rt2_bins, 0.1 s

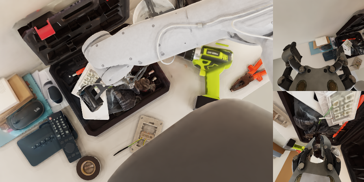R 399 -65 98, 0 -10 -100, 100 9 0, 15. L 458 350 343, 79 -21 -58, -25 -97 1, 121. Camera 193 18 1012, 16 -10 -98, -54 -84 0

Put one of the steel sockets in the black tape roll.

0 139 112 127 127 129 132 224 128 128 128 128 128 128 0
